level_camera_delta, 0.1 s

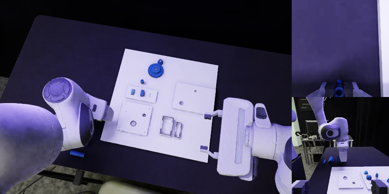R 164 596 110, -93 31 20, 21 0 98, 77. L -209 776 211, 1 100 6, 98 1 -20, 11. Camera 807, 0 94 33, 100 0 0

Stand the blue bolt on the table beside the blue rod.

R500500500500500500501 L500500500500500500521
